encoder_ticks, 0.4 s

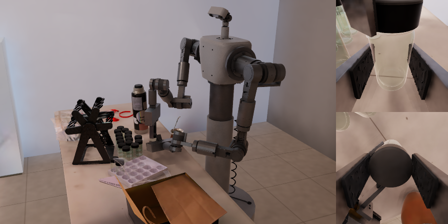R joints -73 115 -140 98 -3 -127 -93, 396 -93 95, 0 0 -100, -58 -82 0, 44. L joints -93 -94 132 -87 -64 46 70, 394 -83 50, 8 -96 -28, -100 -9 1, 36. Camera 939 1680 916, -32 -88 -34, -94 34 0
1213,3357,459,3160,2011,600,994,44,987,979,3554,1056,1322,2573,2842,36

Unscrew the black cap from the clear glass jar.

1209,3359,458,3214,2002,582,1040,33,987,977,3556,1055,1320,2573,2841,28
